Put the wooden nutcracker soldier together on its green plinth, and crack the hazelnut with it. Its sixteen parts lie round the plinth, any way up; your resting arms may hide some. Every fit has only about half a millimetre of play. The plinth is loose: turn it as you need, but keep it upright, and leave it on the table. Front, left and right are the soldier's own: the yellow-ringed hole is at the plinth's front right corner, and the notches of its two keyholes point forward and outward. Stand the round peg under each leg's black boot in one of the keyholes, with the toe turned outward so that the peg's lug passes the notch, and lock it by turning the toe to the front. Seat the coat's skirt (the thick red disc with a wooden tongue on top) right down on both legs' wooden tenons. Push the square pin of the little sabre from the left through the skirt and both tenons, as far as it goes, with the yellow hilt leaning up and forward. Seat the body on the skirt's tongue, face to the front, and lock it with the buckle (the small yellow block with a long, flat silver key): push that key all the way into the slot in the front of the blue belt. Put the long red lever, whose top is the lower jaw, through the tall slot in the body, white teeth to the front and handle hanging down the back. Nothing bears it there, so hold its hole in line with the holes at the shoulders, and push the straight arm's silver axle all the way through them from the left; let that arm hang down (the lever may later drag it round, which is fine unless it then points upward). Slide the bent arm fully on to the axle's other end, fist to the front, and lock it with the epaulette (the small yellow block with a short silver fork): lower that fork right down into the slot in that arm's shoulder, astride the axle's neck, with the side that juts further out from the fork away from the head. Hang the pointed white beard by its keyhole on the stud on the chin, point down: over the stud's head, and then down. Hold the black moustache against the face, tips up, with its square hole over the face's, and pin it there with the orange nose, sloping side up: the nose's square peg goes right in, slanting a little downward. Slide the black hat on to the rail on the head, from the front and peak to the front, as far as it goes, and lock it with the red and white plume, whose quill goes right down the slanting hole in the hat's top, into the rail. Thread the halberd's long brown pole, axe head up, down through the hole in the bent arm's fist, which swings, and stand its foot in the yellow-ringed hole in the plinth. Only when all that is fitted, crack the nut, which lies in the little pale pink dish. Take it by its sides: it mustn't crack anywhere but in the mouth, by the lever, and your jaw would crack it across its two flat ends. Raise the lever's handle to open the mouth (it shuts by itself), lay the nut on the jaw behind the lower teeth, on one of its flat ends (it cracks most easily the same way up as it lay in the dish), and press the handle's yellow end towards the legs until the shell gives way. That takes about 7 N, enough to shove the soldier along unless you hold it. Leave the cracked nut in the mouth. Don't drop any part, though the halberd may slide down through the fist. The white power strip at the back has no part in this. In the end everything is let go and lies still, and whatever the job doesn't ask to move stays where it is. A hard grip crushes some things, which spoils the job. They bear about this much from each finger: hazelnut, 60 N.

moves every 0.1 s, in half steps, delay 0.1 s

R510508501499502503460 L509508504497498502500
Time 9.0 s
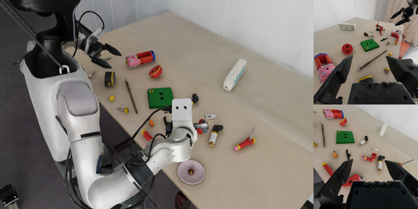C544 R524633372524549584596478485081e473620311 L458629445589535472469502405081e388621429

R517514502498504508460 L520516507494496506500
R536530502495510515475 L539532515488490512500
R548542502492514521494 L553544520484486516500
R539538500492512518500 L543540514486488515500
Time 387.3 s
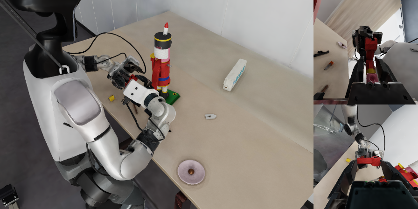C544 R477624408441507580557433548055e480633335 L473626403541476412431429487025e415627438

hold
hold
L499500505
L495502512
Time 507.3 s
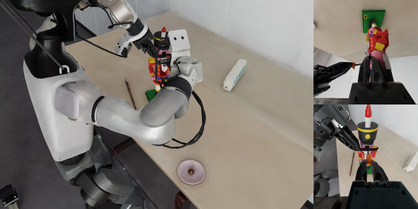C544 R509604410475544586596499528010e500585328 L498606421548587512473501596006e439563439

hold
hold
hold
hold
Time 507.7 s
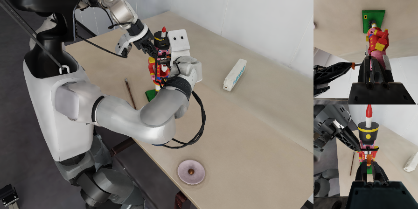C544 R508604410474544586596499529010e500585328 L498606421548587512473502596006e439563439

hold
R499502503
R499502505
R497502511
R497504511
R497504511502502499490
R499504510
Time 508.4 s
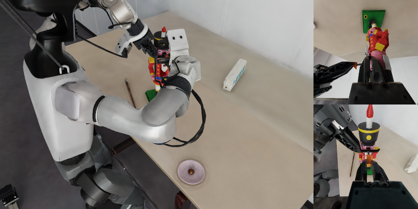C544 R508605412475543587596499528010e501586329 L498606421548587512473502596006e439563439

R498502508
R498502508
R498502508
R498502508
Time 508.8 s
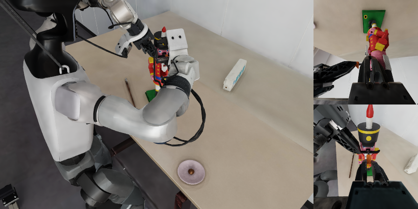C544 R507605413475543587596499528010e501586330 L498606421548587512473502596006e439563439

R498502508
R497502511
R498502508
R499502503
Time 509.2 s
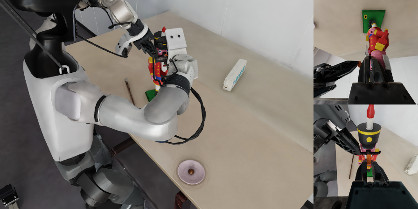C544 R507605414475543587596499528010e501586331 L498606421548587512473502596006e439563439

hold
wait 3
R500502504
R499502510
R498502513
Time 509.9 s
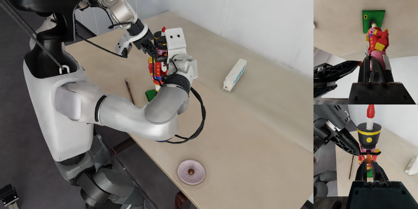C544 R507605415475543587596499528010e502587332 L498606421548587512473502596006e439564439

R497502515
R497502515500498500490
R497502515
R496502514
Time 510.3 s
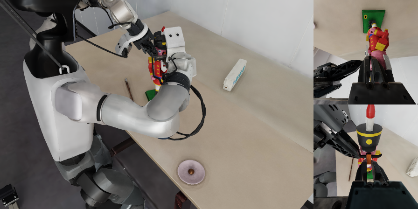C544 R506606418474543587596499529010e502587334 L498606421548587512473502596006e439564439

R498502513
R499502510
R499502505
hold
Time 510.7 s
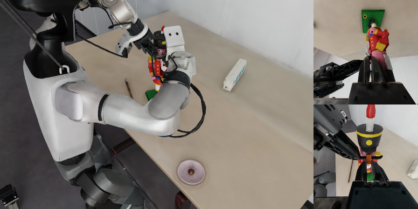C544 R506606419474543587596499529010e503587335 L498606421548587513472501596006e439564439

hold
hold
hold
R500500500
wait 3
R500500500500500500515 L501500497499500498515
R500500500500500500515 L501500497499500498515
R500500500500500500511 L499500503502498499511
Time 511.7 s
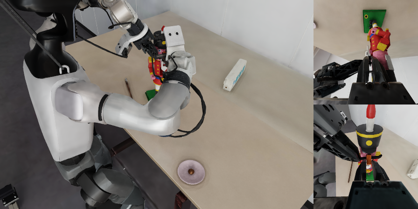C544 R506606419474543587596499529017e503587335 L498606420549587511474503596013e439564439

L501500509
L500500507
L499500505
hold
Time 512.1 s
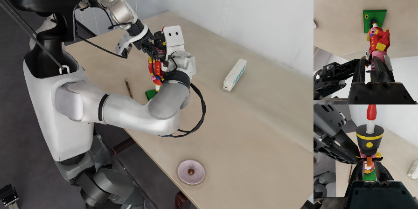C544 R505606419474543587596499529023e503587335 L498606420549586511473503596019e439564439

R502498496 L498496501
R503496494 L496492500
R504494486 L493486500
R503490485 L491482496
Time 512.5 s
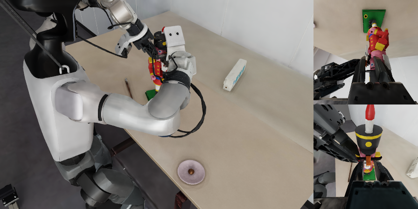C544 R506606419475543587596499529023e503587335 L498606421549586512472502596019e438563439

R502490483 L490482494
R499490487 L490484494
R499488487 L489486497
R499490487 L489486497
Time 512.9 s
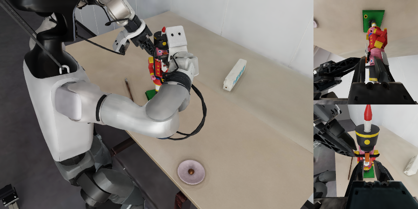C544 R508605416476544587596498528023e502586333 L497603420549586512472502596019e437562439

R497490488 L491486496
R496492493 L493492495
R495496499 L496496498
R496498500
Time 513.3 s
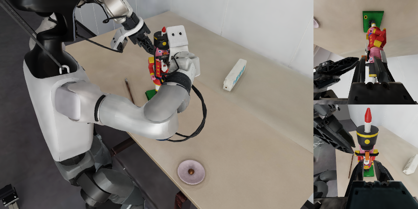C544 R508603414476544587596498528023e501585331 L496601420549586512472502596019e436561438

R497498499
R497496499
R497496499
hold
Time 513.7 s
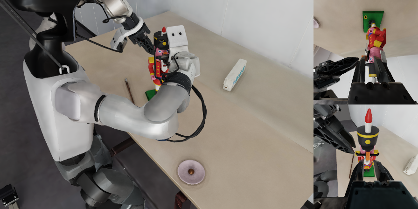C544 R508603414475543587596499529023e501586331 L495601420549586512473502596019e436561438

hold
hold
hold
R500500500500500500476
R500500500500500500476
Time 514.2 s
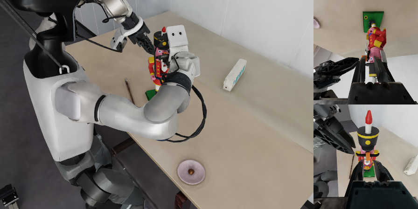C544 R508603414475543587596499529011e501586331 L495601420549586512473502596019e436561438

R500500500500500500489
hold
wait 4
R498508504492500498500
R496516505484498496500
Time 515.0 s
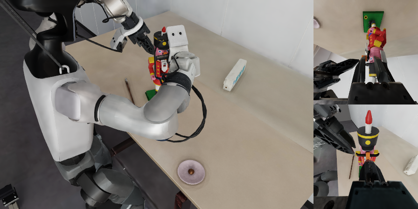C544 R507603414474543587596499529000e501585332 L495601420549586512473502596019e436561438

R496516509484498496500
R502516511486500496500
R503508512492502498500
R504502514494502497500
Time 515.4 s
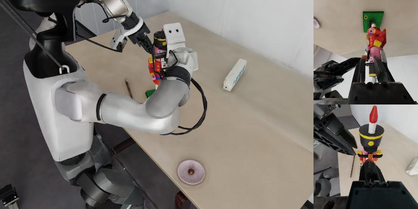C544 R505604416473549583595500531000e502585334 L495601420549586512473502596019e436561438

R503502512
R504502511
R506502506
R506504503
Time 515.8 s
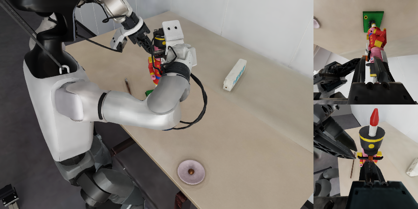C544 R505603418473550582595500532000e503584336 L495601420549586512473502596019e436561438

R508506493
R510508485
R510510478
R507508480
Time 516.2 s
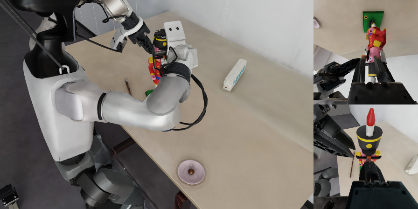C544 R506604416474550582595500530000e502584335 L495601420549586512473502596019e436561438

R506508483
R505506485
R505506485
R505506485
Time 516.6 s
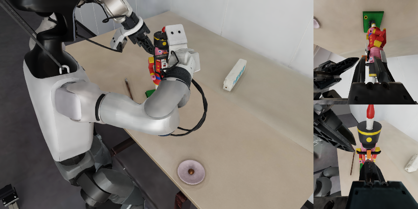C544 R507604413474550582595500530000e502584333 L495601420549586512473502596019e436561438

R505506485
R504506491
R502504496
hold
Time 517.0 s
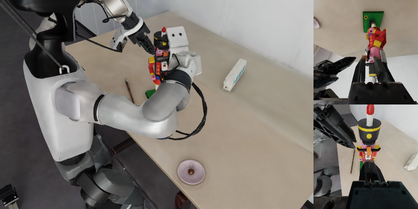C544 R508605411474550582595500530000e501584331 L495601420549586512473502596019e436561438

R503504501
R503504501
R502504499
hold
hold
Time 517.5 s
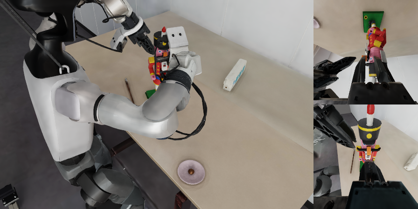C544 R508605411474551582595499530000e501584331 L495601420549586512473502596019e436561438

hold
hold
L493492495502500499540
L488484491501500497540
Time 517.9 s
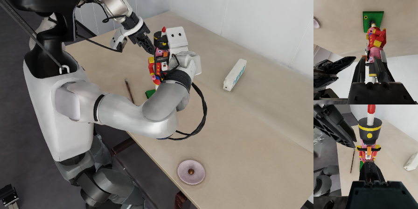C544 R508605411474551582595499531000e501584331 L495601420549586512473502596026e435561438

L477466488502502492537
L474450487504504486519
L487446501506504478508
L502452515507502477500
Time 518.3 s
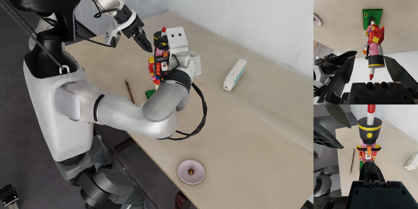C544 R508605411474551582595499530000e501584331 L491592419556582514473502596070e431559438

L518472527508502479500
L525484527508502486500
L527494526506500490500
L522496522505500493500
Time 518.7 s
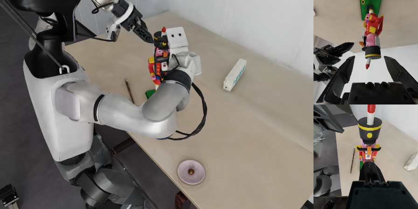C544 R508605411474551582595499530000e501584331 L494588424564575517473501596070e428559440

L516498516503502494500
L513498511
L512500509
L513502511502500496500
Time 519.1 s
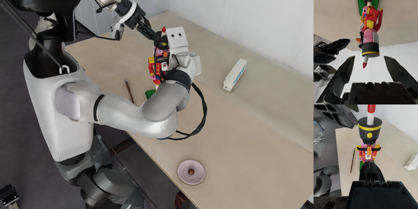C544 R508605411474551582595499530000e501584331 L496588426566573517473501596070e429560440

L515504510
L515502510
L511500507
L505502504e506510506
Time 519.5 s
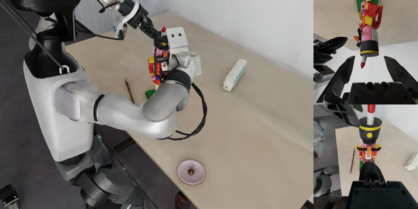C544 R508605411474551582595499530000e501584331 L498588428567572518473501596070e430561440

Le506510506
hold
L503496498
hold
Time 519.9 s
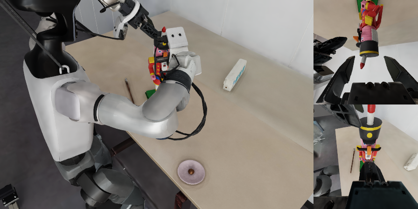C544 R508605411474551582595499530000e501584331 L498589428567573517474501596070e430562441

hold
hold
hold
L504506502
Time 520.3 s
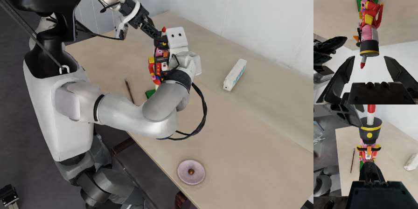C544 R508605411474551582595499530000e501584331 L499589428567572518474501597070e430562441

L506512503499500498500
L512516505
L515516503
L515514505
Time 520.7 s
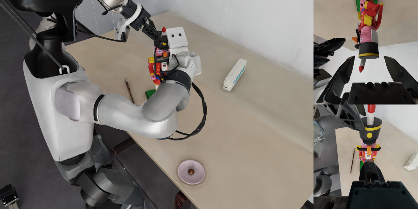C544 R508605411474551582595499530000e501584331 L500591429567572518474500596070e431563442

L514514504
L512512505
L514512504
L509508504
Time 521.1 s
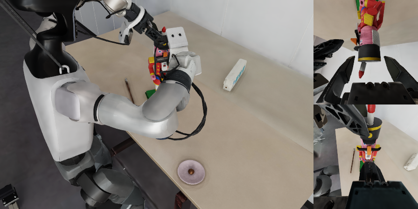C544 R508605411474551582595499530000e501584331 L502593429567572518474501597070e433564442

L509506504
L508506502
L505506501
hold
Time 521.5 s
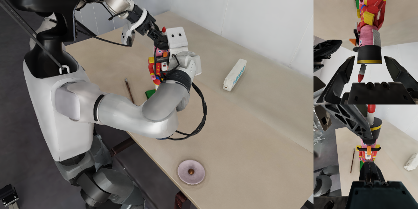C544 R508605411474551582595499530000e501584331 L504595430567572518474501597070e434565442

L501500502499500498473
L500500500499500498473
L500500500499500498484
L500500500499500498490
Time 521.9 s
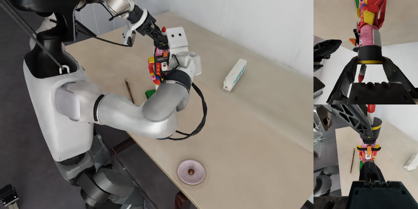C544 R508605411474551582595499530000e501584331 L504595430568571518474501597054e434565442

L500500500500500500490
L500502500500500500490
hold
hold
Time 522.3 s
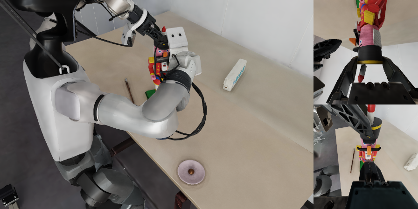C544 R508605411474551582595499530000e501584331 L504595430568571518474501596054e434565442

hold
hold
R501500509
R498500517503500501500
R498498524
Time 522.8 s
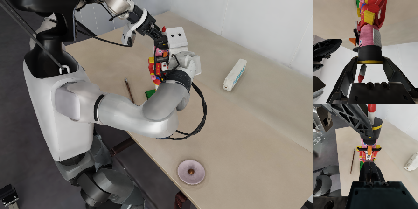C544 R507606412473551582595500531000e501584332 L504595430568571518474501596054e434565442

R499496526
R498494524
R499494519
R502492515
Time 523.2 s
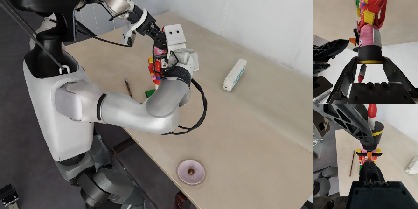C544 R506605416474550582595499531000e502585335 L504595430568571518474501596054e434565442

R499494514
R499496510
R499498505
R500500496
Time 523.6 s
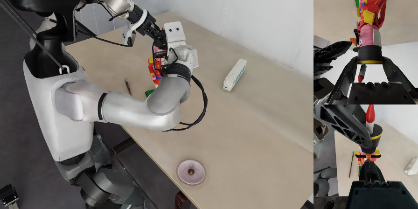C544 R507604418474550583595498530000e503585336 L504595430568571518473501596054e434565442

R502502487
R503504482
R501502481
R500500484
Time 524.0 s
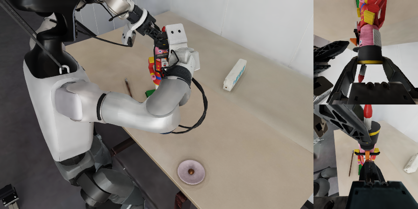C544 R508605415475550583596499529000e502585334 L504595430568571518474501596054e434565442

R499500487
R500500488
R502500487
R502500487
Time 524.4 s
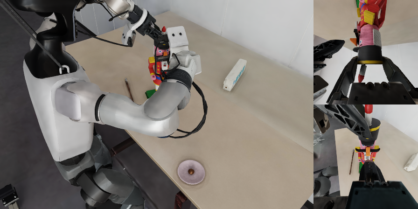C544 R508606413475550583596500530000e502585332 L504595430568571518474501596054e434565442

R500500493
hold
hold
hold
